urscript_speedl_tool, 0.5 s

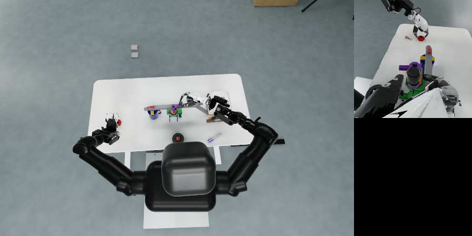R 40 936 444, -85 50 -18, -21 0 98, 32, tips -17 117 199, -17 167 214, -29 117 165, -49 121 160, -70 124 156. L -417 1179 404, 0 100 0, -18 -1 98, 52, tips 17 94 206, 20 175 208, 30 114 158, 51 119 153, 72 125 149. Camera 1207, 1 94 35, 100 -1 0

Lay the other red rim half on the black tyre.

speedl(in_tool([0.000, 0.000, 0.000, 0.00, 0.00, 0.00]), a=5) # right
rq_move(158) # right
set_thumb([0.000, 0.000, 0.000]) # right
set_index([0.000, 0.000, 0.000]) # right
set_middle([0.000, 0.000, 0.000]) # right
set_ring([0.000, 0.000, 0.000]) # right
set_little([0.000, 0.000, 0.000]) # right
speedl(in_tool([-0.002, -0.002, 0.008, 0.01, -0.02, -0.01]), a=5) # left
rq_move(153) # left
set_thumb([0.001, 0.008, 0.000]) # left
set_index([0.001, -0.008, 0.001]) # left
set_middle([0.000, 0.000, 0.000]) # left
set_ring([0.000, 0.000, 0.000]) # left
set_little([0.000, 0.000, 0.000]) # left
